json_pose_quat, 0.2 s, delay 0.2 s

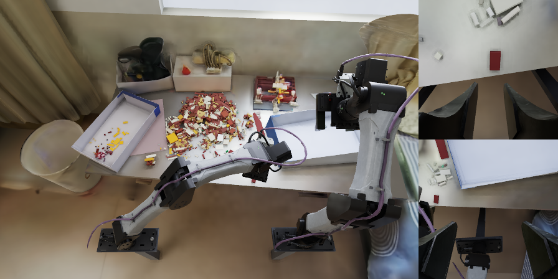R 274 -361 311, 47 -3 -88, -4 -100 1, 87. L 219 -149 63, 37 -10 -92, -28 -96 -2, 34. Camera -152 -1 960, 51 2 -86, 0 -100 -2
{"right": {"position": [0.274, -0.361, 0.311], "rotation": [0.010, 0.970, -0.016, 0.242], "gripper": 0.087}, "left": {"position": [0.219, -0.149, 0.063], "rotation": [0.021, 0.970, -0.142, 0.196], "gripper": 0.034}}

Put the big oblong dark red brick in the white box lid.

{"left": {"position": [0.231, -0.158, 0.042], "rotation": [0.023, 0.964, -0.145, 0.222]}}
